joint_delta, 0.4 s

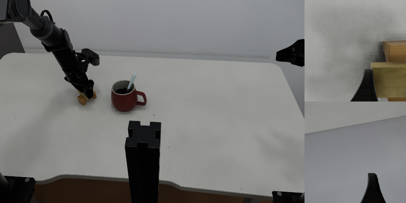R joints -35 81 -34 75 53 85, 310 -308 302, 67 47 -58, -30 88 37, 47. L joints -1 141 -86 -16 32 52, 452 257 43, 13 -15 -98, -66 -75 3, 57. Camera -214 -17 653, 72 4 -70, 6 -100 0

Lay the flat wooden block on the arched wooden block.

R500500500500500500501 L498500500499495498460
